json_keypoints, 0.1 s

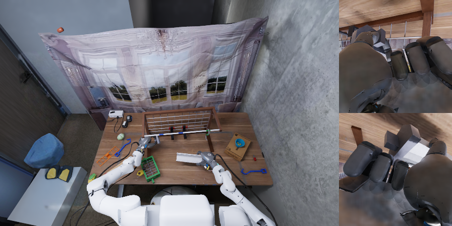R 432 -157 122, 12 25 -96, -99 14 -8, 61, tips -58 -134 232, -57 -213 233, -17 -147 130, 6 -146 128, 25 -145 122. L 613 183 119, 31 -43 -85, 94 29 19, 10, tips -73 156 215, -75 173 216, -37 148 124, -17 150 124, 3 154 118. Camera -89 39 1346, 63 2 -77, 0 -100 -3
{"right": {"points": [418.1, -187.9, 237.3, 472.2, -162.9, 125.4, 391.9, -151.8, 118.7], "thumb": [-58.0, -134.1, 231.8], "index": [-57.0, -213.0, 233.0], "middle": [-17.1, -147.4, 129.8], "ring": [6.1, -146.4, 127.9], "little": [24.9, -144.7, 121.9]}, "left": {"points": [576.3, 234.4, 221.4, 627.2, 187.3, 122.3, 599.5, 178.7, 116.6], "thumb": [-72.7, 155.6, 215.4], "index": [-74.7, 173.3, 216.3], "middle": [-36.6, 148.3, 124.4], "ring": [-17.0, 150.3, 123.6], "little": [2.9, 154.2, 117.8]}}

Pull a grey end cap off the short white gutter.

{"right": {"points": [418.1, -187.8, 237.2, 451.3, -159.9, 123.6, 412.8, -154.6, 120.4], "thumb": [-58.1, -134.0, 231.8], "index": [-56.9, -212.9, 233.0]}, "left": {"points": [579.7, 272.7, 210.6, 628.4, 225.1, 111.2, 610.1, 217.6, 107.9], "index": [-74.7, 173.3, 216.2], "ring": [-17.1, 150.4, 123.5]}}
